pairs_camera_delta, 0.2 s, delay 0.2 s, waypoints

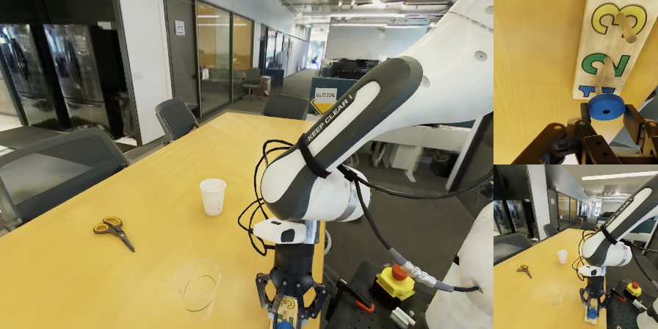R 77 317 464, -12 99 -8, 98 11 -14, 37. Camera 532, 4 -90 -44

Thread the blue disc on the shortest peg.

position x=-4 y=-1 z=+3 rotation rx=+0.2 ry=+0.3 rz=+0.3 grip=-36
